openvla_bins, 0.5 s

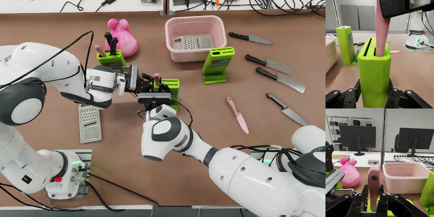R -24 -122 855, 2 -83 55, 100 0 -4, 24. L -23 -96 983, 94 12 31, -2 95 -32, 49. Camera 1035, -1 -32 -95

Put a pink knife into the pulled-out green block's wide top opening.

128 128 128 128 128 128 1 128 128 128 128 128 128 27
